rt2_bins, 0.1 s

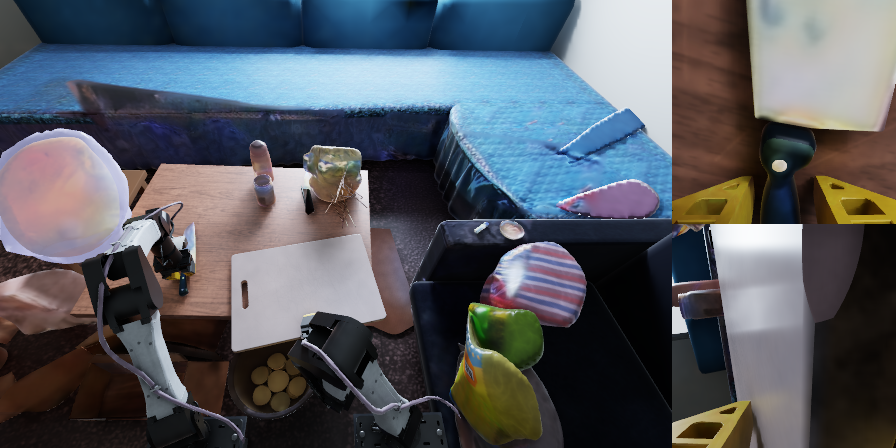R 268 -17 -11, 92 18 -36, -35 -8 -93, 32. L 423 389 -6, -1 -1 -100, 27 -96 0, 27. Camera -47 -65 830, 63 -3 -78, -2 -100 2

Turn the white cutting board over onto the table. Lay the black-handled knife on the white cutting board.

0 128 128 128 128 128 128 255 128 128 128 128 127 128 255
